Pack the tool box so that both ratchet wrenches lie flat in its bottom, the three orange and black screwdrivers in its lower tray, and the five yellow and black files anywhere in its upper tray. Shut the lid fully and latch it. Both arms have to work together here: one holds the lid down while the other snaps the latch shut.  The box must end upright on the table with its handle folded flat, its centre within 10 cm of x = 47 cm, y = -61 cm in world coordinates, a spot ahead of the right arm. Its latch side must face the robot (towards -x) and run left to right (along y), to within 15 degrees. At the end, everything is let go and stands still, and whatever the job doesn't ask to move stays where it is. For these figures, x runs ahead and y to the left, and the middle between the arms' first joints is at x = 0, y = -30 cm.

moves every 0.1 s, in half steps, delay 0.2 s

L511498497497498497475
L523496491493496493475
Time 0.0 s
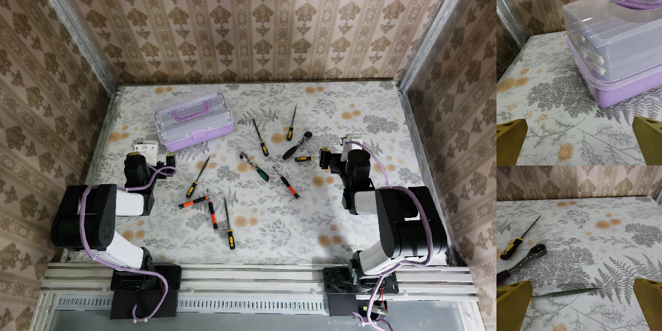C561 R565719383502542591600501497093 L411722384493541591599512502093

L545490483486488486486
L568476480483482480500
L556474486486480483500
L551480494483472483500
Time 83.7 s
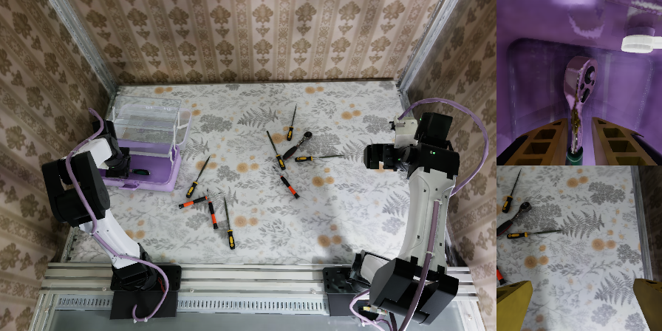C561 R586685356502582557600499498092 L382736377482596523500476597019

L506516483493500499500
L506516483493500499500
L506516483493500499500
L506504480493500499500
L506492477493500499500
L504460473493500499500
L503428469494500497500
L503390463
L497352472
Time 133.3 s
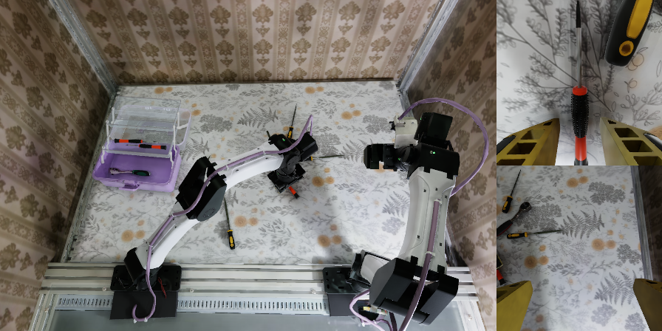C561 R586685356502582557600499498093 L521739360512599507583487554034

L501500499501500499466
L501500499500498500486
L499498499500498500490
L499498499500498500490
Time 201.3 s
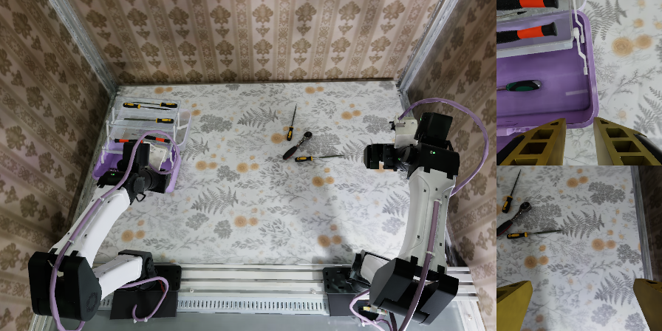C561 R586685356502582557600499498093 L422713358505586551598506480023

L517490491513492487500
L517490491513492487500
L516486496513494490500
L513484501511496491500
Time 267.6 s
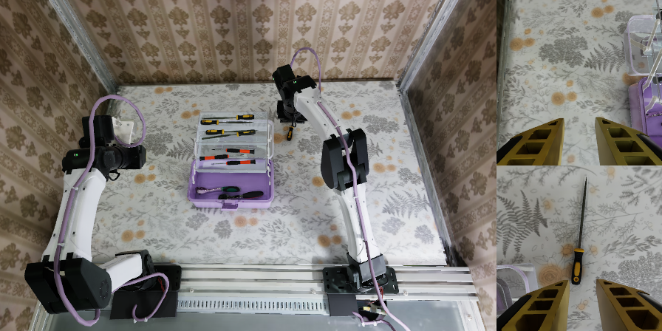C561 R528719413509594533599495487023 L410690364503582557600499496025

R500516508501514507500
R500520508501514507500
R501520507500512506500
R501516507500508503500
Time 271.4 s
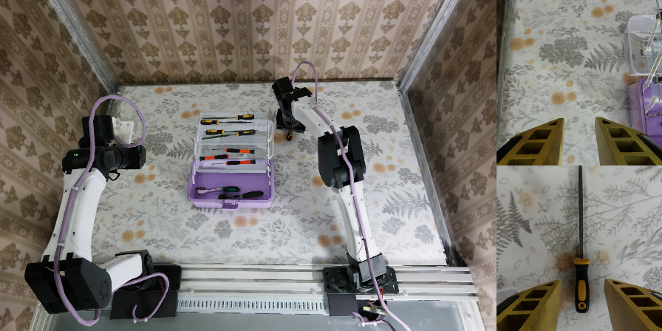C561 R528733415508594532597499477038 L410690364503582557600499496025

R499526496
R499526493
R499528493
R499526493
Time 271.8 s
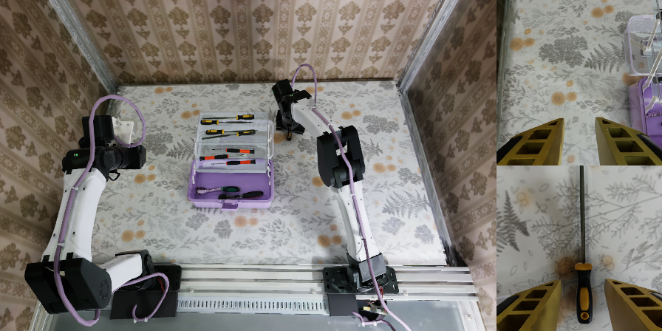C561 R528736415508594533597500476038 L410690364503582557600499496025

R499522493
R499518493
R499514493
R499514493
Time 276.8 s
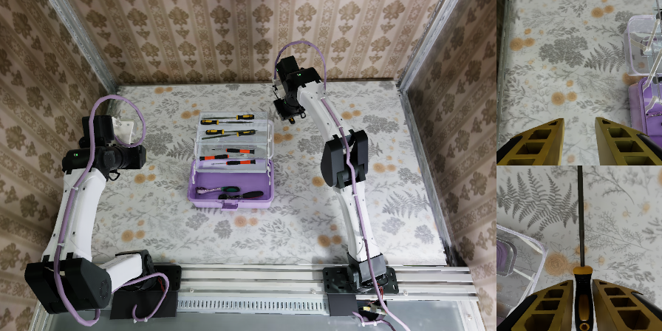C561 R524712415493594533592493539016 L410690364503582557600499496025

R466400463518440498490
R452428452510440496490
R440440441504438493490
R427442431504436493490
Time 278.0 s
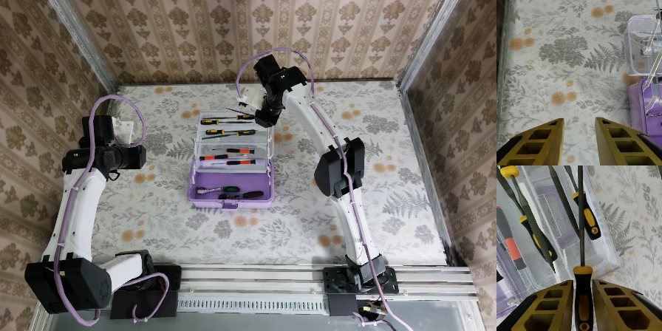C561 R501701400475593526536484592016 L410690364503582557600499496025

R452464449509454503490
R470466462507466504490
R481472473506476506490
R487476482507484507490
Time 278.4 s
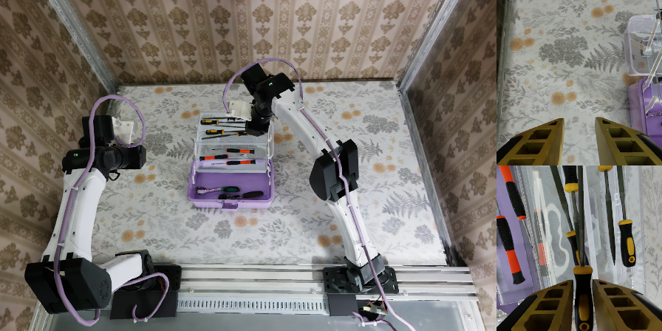C561 R493702393472594521513482598016 L410690364503582557600499496025

R486476486509486508490
R483468489511488511490
R482454493513490513490
R483454489511490511490
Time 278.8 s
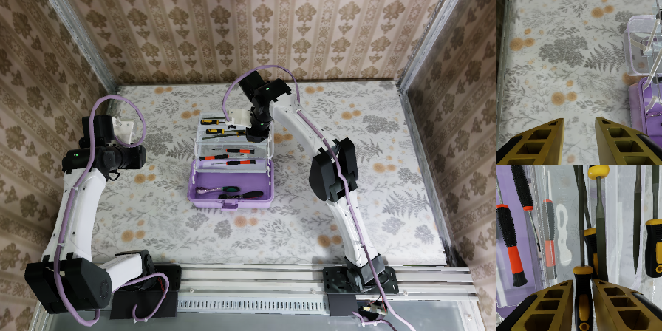C561 R493708392474595517508485599016 L410690364503582557600499496025

R484460490510490510490
R484464487509490508490
R486470486509490508490
R486470486506492508490
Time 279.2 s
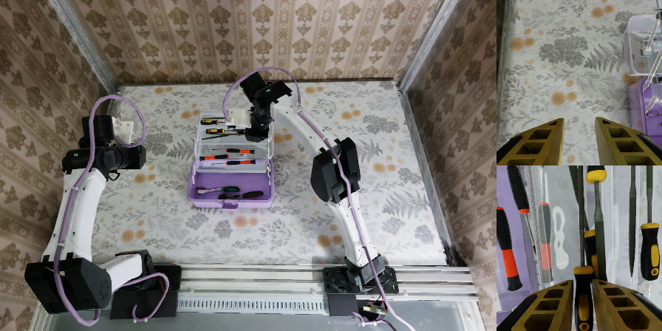C561 R492708392472594519508482598016 L410690364503582557600499496025

R487470485504492507490
R487470485503492506490
R487470485503492506490
R487470485503492506490
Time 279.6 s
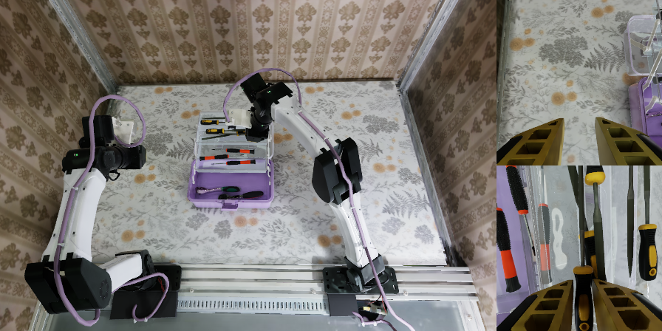C561 R492708393471594520508481598016 L410690364503582557600499496025

R487470485503492506490
R487470485503492506490
R489472486503492506490
R489472486503492506490
R491474489503494506490
R497476492
R500478494
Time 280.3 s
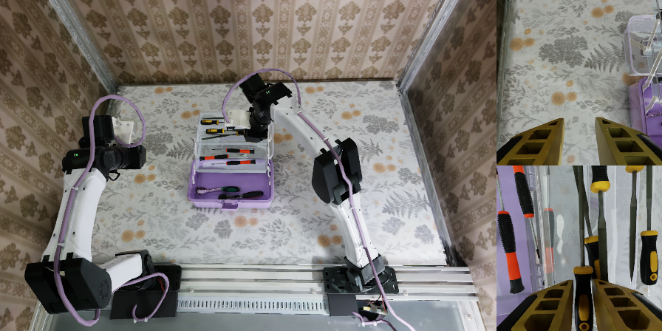C561 R491708392470593520505481598016 L410690364503582557600499496025

R500478494
R500478497
R500478497
R500478497
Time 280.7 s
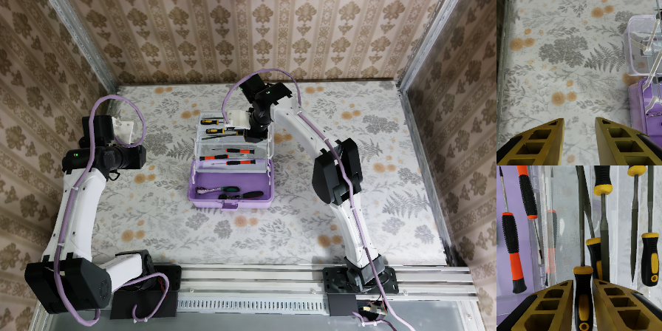C561 R490707391469593519505481598016 L410690364503582557600499496025

R500478497
R500478497
R500478497
R500480497
R501482499
R501490499
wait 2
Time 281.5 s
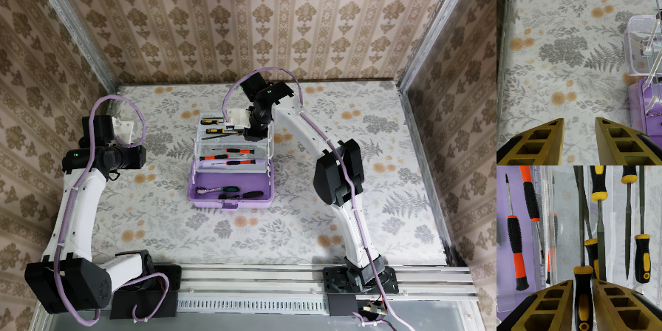C561 R490705391467592520505480598016 L410690364503582557600499496025

hold
R501500499499500499514
R501500499499500499507
R501500499499500499505
hold
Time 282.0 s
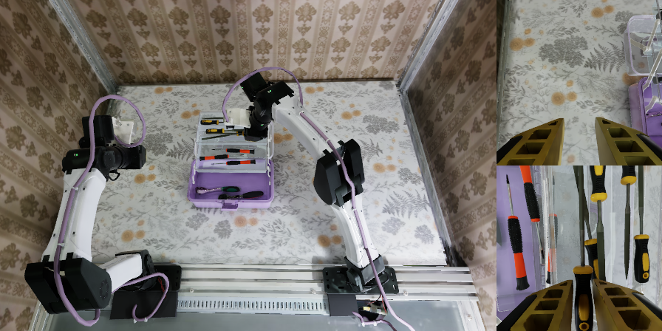C561 R490705391467592521504480598021 L410690364503582557600499496025

hold
hold
hold
hold
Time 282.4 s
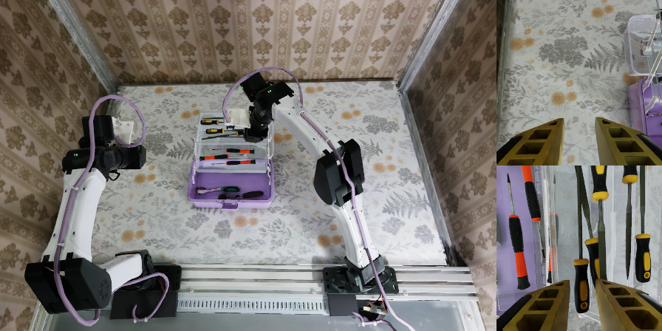C561 R490705391468592520504480598022 L410690364503582557600499496025

hold
R500492503503500500500
R500484500
R500456497504502501500
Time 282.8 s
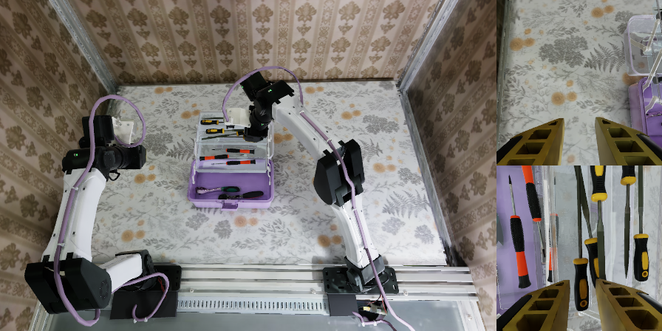C561 R490704391468592520504480598022 L410690364503582557600499496025

R501430496506502503500
R504424487506508503500 L504500501497504503500
R511432477503516500500 L510502504496508504500
R520462457497530494500 L526504508493520510500
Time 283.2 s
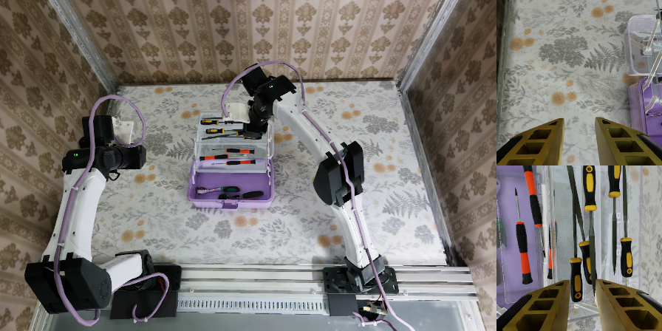C561 R489696391465591524504476597022 L410690364503582557600499496025

R527472450499542493500 L538506512490530516500
R532482447499552493500 L554506517487540521500
R536492452501560493500 L555506518486546526500
R534500463507566496500 L554508517486548528500
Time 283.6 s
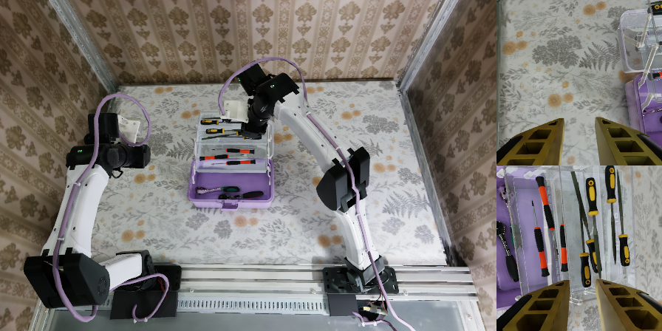C561 R490689383468591525512478597022 L414690366505584554599502487025

R532506470511568497500 L551510514486548531500
R528504474516568501500 L551510511486550531500
R527498479520568503500 L551510511486550531500
R527500481524570507500 L550510512486550528500
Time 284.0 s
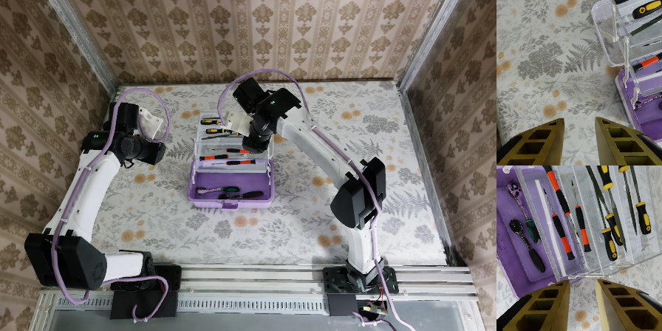C561 R494689371478593529534480592022 L424691369509587548593511464025

R527504481526570508500 L550512512485552530500
R527514484528568511500 L550514510485552530500
R524520490531568514500 L551514508485554530500
R523526494534568517500 L551516505485554530500
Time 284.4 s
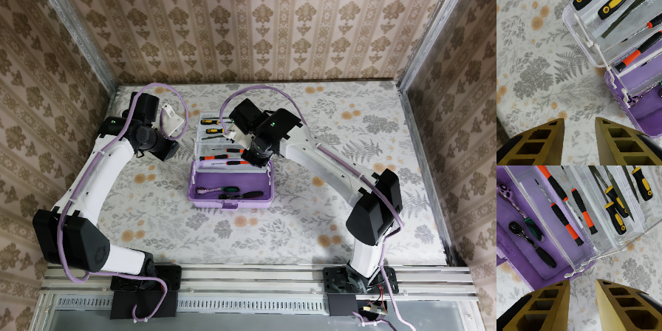C561 R497690362487592538556476579022 L433692373510590541579518442025

R520528497534566520500 L550516507485554530500
R520528497537566522500 L548516505485554530500
R520526497538564527500 L547516504485554530500
R518524496541562529500 L548518503485554530500
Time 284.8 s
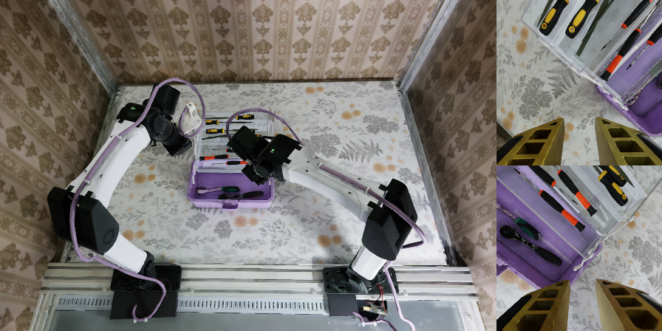C561 R501696355494588547575472561022 L443693377509593535559523423025

R518520496543560531500 L548518503485556530500
R517520497544560535500 L547520501485556530500
R518520496544558535500 L545522500485556530500
R517508508537546528500 L527520493485542524500
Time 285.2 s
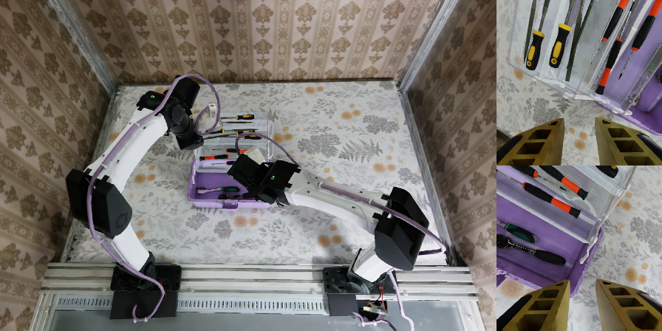C561 R503703349498582558588474539022 L452694380508595530535525410025

R517504508536542529500 L521518490486536523500
R517502508536540529500 L515518490486532523500
R518508501534538528500 L520518491487532521500
R517506503531534525500 L515520490486528520500
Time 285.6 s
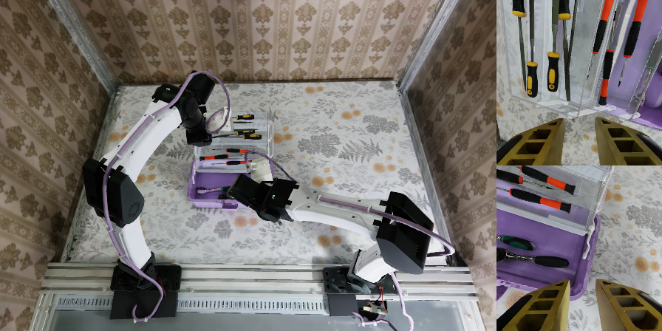C561 R504707345500575566596481521022 L458694383506596526514525404025

R516504507531532522500 L507520484486520517500
R518500507530528521500 L503518486487516516500
R518500507528526520500 L501516484489514514500
R518498510526522517500 L503516486490512513500
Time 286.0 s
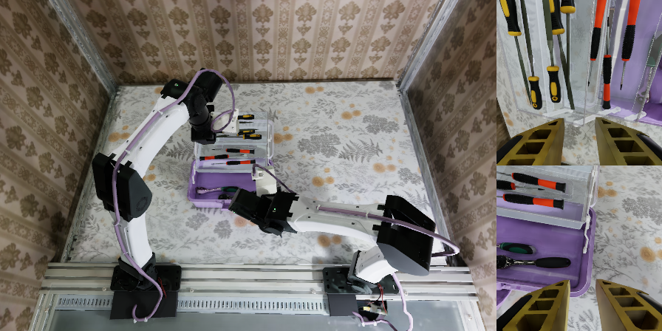C561 R505710342501570572599489510022 L462695384505597524503524403025

R518496510524522515500 L500518486489510511500
R517498508523522514500 L497518486489508511500
R517496508521518510500 L497518486490506510500
R517496511518516507500 L497518486490504510500
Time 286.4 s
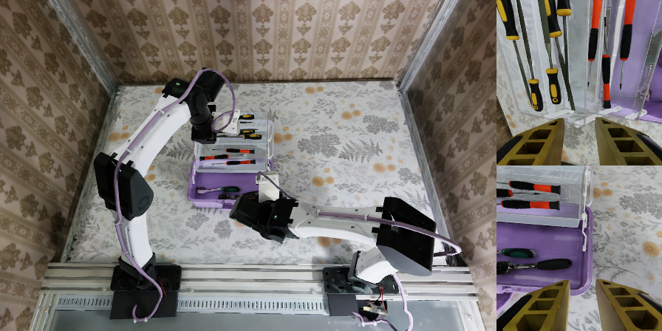C561 R505711341501566575600495503022 L462695384504597524499524403025

R518496513518514504500 L497516486490504510500
R520496514517512503500 L497518486490504510500
R518498513516512501500 L497516486490504510500
R518496513516510501500 L497516486490504510500
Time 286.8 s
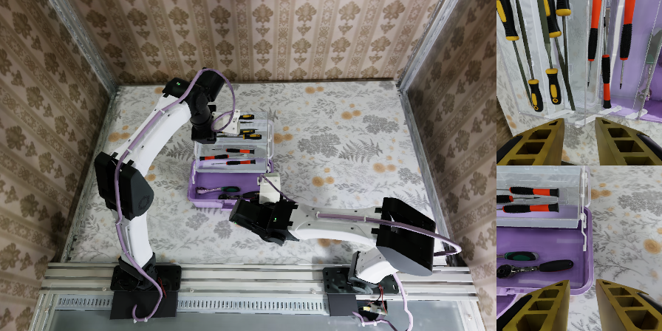C561 R505711341501565576600498500022 L462695384504597523499523403025

R518496513516510501500 L497518486490504510500
R518496513514510500500 L497518486490504510500
R518496513514510500500 L497518486490504510500
R518494513514510500500 L497518486490504510500
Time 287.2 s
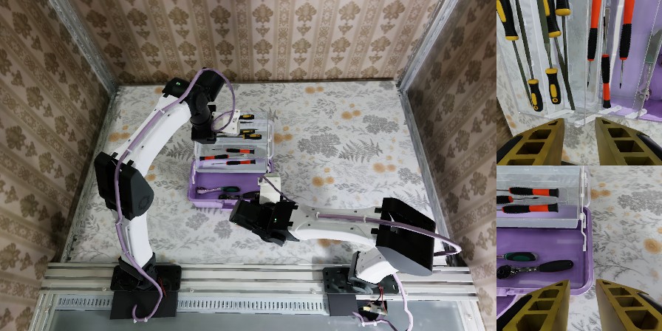C561 R505711341501564576600499500022 L462695384504597523499523403025

R518494513514510500500 L497518486490504510500
R518496513514510500500 L497518486490504510500
R518494513514510500500 L499516487492504509500
R518494513514510500500 L499508490494504506500
R518496513514510500500 L499502496
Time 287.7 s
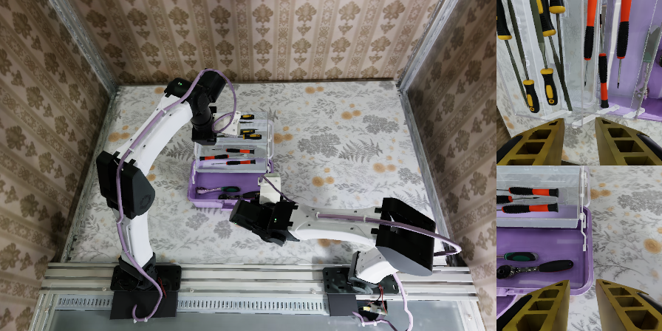C561 R505711341501564576600499500022 L462696383502598521498521402025

R518494513514510500500
R518496513514510500500
R518496513514510500500
R518494513514510500500
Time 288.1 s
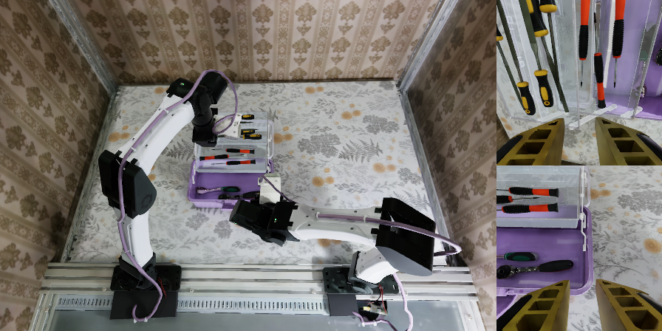C561 R505711341501564576600499500022 L462697382501598519496519402025

R518496513514510500500
R518496513514510500500
R518496513514510500500
R518494513514510500500
R518494513514510500500
R516494513514508500500
R514494511514508500500
R514496511511508500500
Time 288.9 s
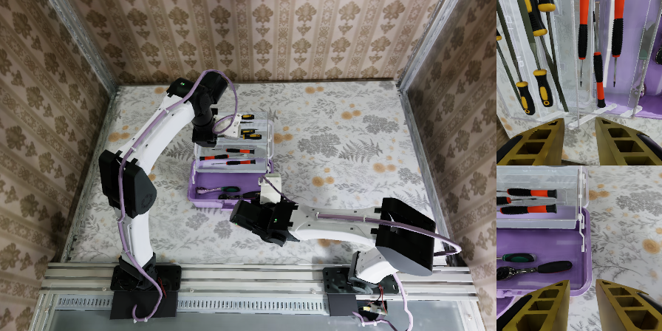C561 R506711341501564577600499499022 L462697382500598519496519402025

R513494510511508500500
R513494510511508500500
R513502513511508500515 L500506500
R513510515511506500515 L500510503
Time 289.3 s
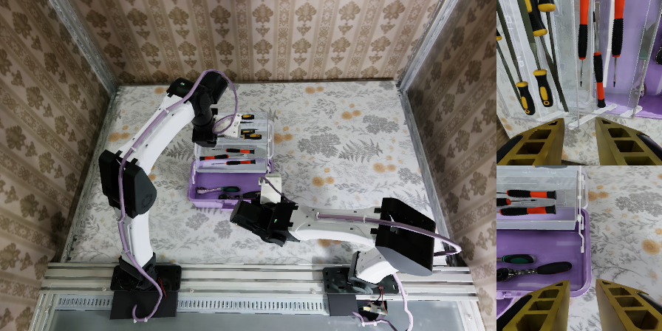C561 R506711341502563578600499499022 L462697382500598519496519402025

R513530524511506500509 L500526506
R514546531510506499500 L500540508
R511538528508506497500 L500540508
R510542530508506494500 L500542511
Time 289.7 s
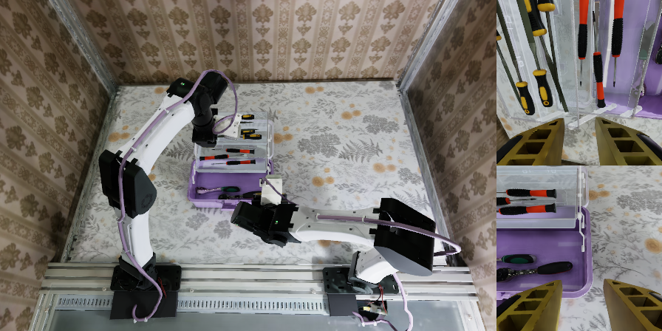C561 R506713341501562578600501499037 L462698382500598518496518402025

R509542528507504496500 L502540516
R513548527506504494500 L500544514
R514540525506504494500 L499534513
R509532520506504494500 L499532513
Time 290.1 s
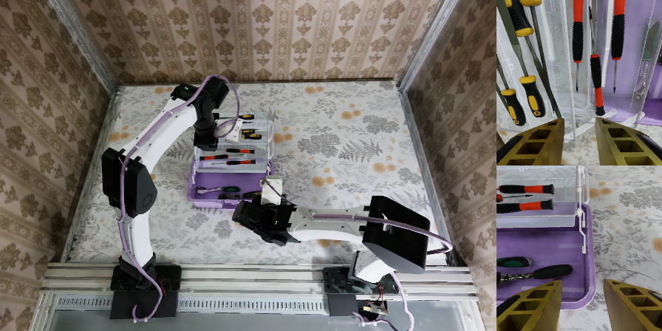C561 R506718344501561579600501498037 L462703382499599517495517402025

R509526517504502496500 L500530511
R511528514503504494500 L499532510
R514528514503504494500 L497530509
R516528513501504493500 L497526509
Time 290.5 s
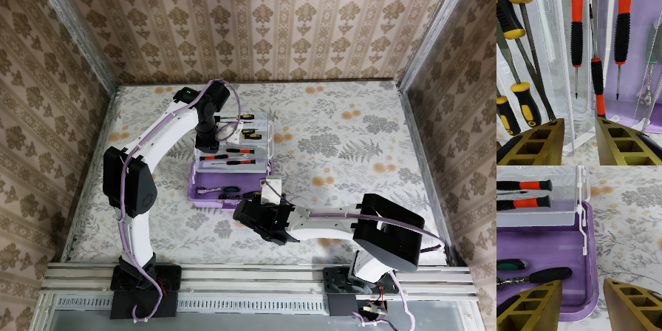C561 R506720346500560580600502498037 L462706382500598517495517402025

R517526511503504491500 L497524509
R517526508501504490500 L497524509
R518526507501504490500 L496522507
R520526506501504490500 L494520506
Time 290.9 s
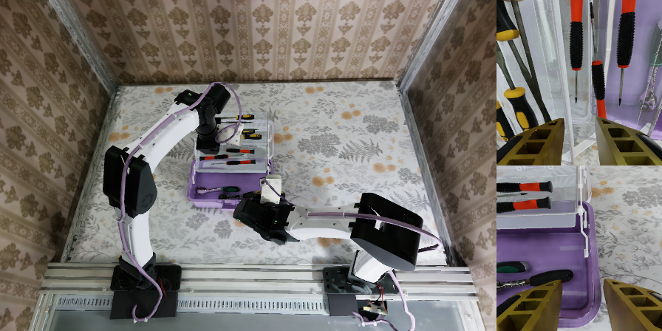C561 R505721347500560580600503498037 L462709383500598518495518402025

R520526506501504490500 L496514507
R521526507501504490500 L496514504
R521526507501504490500 L496514504
R520526506501504490500 L494514503
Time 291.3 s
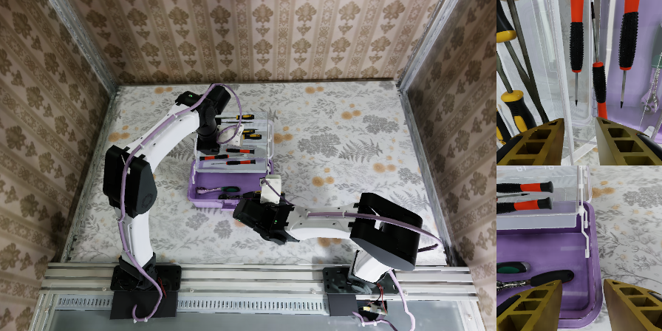C561 R505721347500559580600504498037 L463710383500598518495518402025

R521526507500504489500 L494514503
R521526507500504489500 L494514503
R521526507500504489500 L494512503
R521526507500504489500 L494512503
R521526507500504489500 L496508504
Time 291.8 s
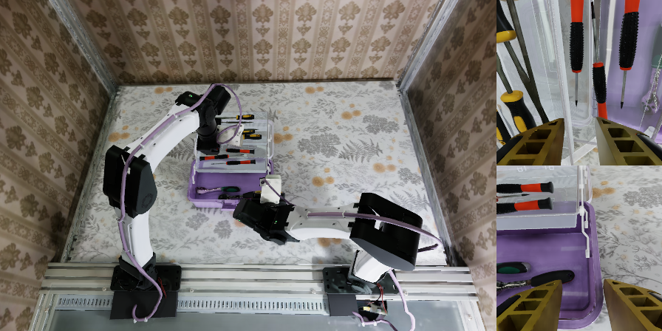C561 R505721347500559580600504498037 L463710383500598518495518402025

R520526506500504489500 L497506506
R521524504500502489500 L499506504
R521522498497500489500 L497506503
R521522496497500489500 L497506503
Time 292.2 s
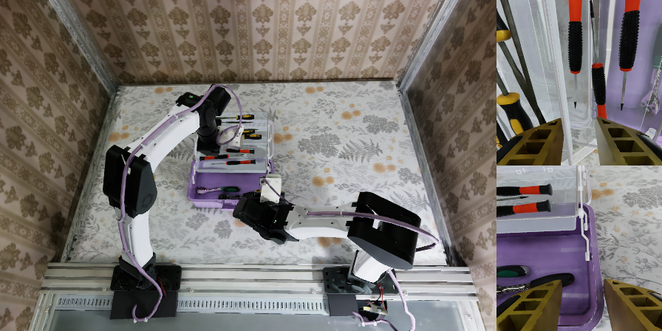C561 R505721348500558581600504497037 L463711383500598518495518402025

R520522494496500487500 L497506503
R520522494496500487500 L497506503
R520522494496500487500 L497506503
R520522494496500487500 L497506503
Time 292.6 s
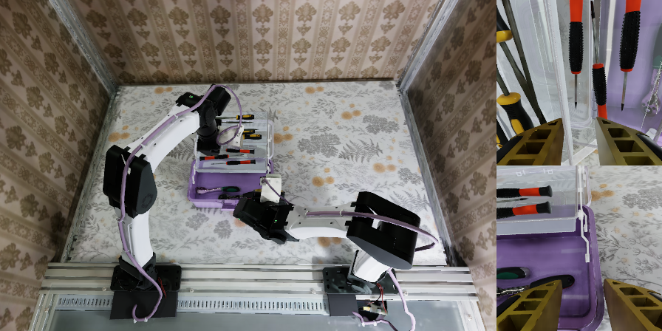C561 R505721348500558582600505496037 L463711383500598518495518402025

R520522494496500487500 L497506503
R520522494496500487500 L497506503
R520522494496500487500 L497506503
R517520494494500489500 L497506503
R517520494494500489500
R516520493494500489500
R516520493494500489500
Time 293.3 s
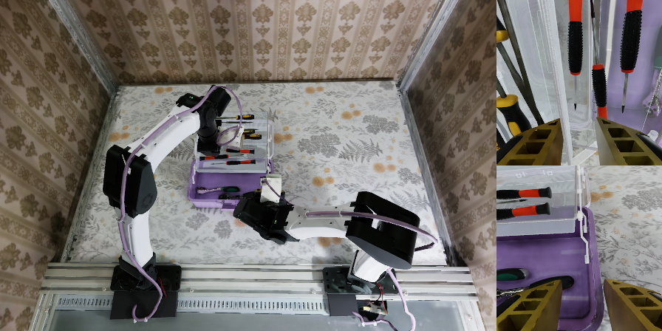C561 R505721348501557582600505496037 L463711383500598518495518402025

R516520493493500490500
R516520493493498490462 L497498500500498500474
R516520493493498490462 L497498500500498500474
R500500500500500500500 L500500500500500500500
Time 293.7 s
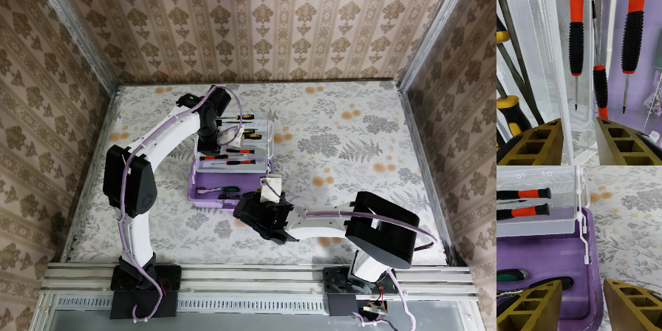C561 R506721349503556583600503495028 L463711384500598520495520402018

R500500500500500500510 L500500500500500500507
R500500500500500500510 L500500500500500500507
R500502500500500500509 L501500499500502500506
hold
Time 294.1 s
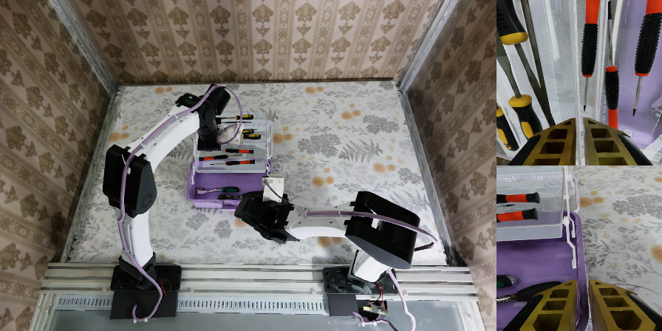C561 R508721349506554584600500493013 L462711385500598522497522402006

hold
hold
hold
R499500499493500501482 L501498499499500499491
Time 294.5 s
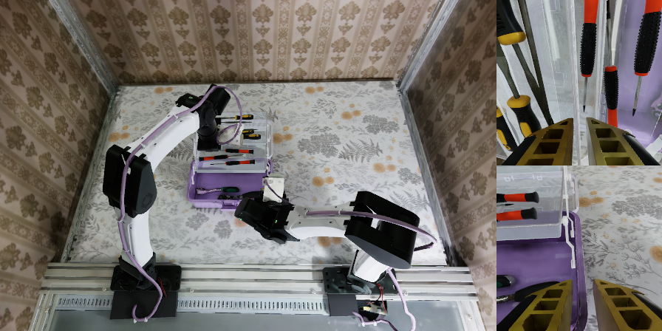C561 R509721349506554584600500493017 L462711385500598521497521402009

R497502497490500501482 L501498499500500500491
R499502496484500502492
R500504494479500502492
R500504494480500500492
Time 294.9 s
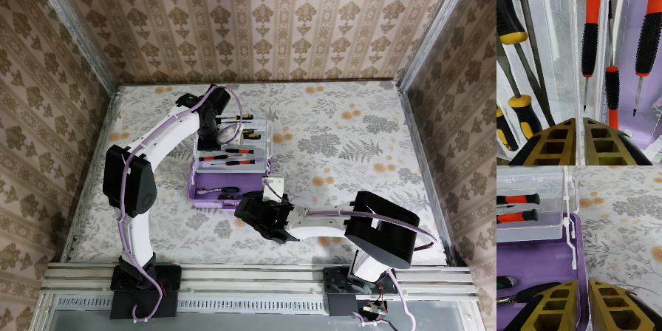C561 R508721349506554584600501493009 L462711385500598522498522402003

R500504494483500503492
R500502494486500503492
R500502494487500504492
R500502494489500503492
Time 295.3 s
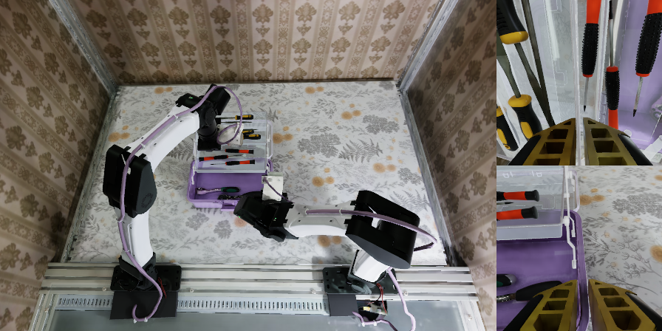C561 R508721350506557582600499493009 L462711385500598522498522402003

R500502494489500503492
R501502496489500503492
R500502494489500503492
R500502494489500503492 L500494494
R500502494489500503492 L499490490
R501502496489500503492 L497478480
R501502496489500503492 L497466472
R500502494489500503492 L496454459
R500502494489500503492 L495442445
R501502496489500503492 L494438429
R501502496489502503492 L497434418
R501502496489502506492 L499440407
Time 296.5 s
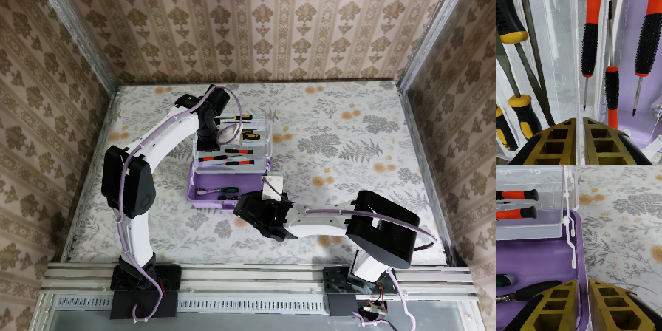C561 R508721349506557582600499494009 L462711384500598522499522402003

R501504496489502506492 L499450401497506500497
R501504496489502506492 L499466404496506501497
R503504497490504504492 L501482417496506501497
R503502497490504504492 L501492434496506501497
